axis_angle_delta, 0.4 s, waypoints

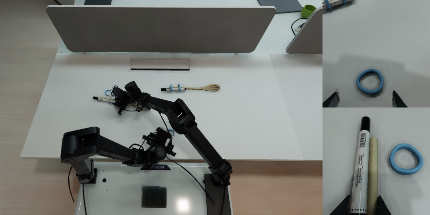R 404 233 10, 20 82 -54, 97 -24 0, 25. L 181 -52 61, 76 -43 -48, -50 -86 -2, 54. Camera -154 -35 966, 48 1 -88, 1 -100 0

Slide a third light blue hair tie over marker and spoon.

right position: 0.0 -0.1 0.6; rotation: -0.53 0.49 -0.69 0.3; gripper: 0.0
left position: 2.0 -1.1 -1.8; rotation: -0.65 -0.73 0.22 0.3; gripper: 5.4
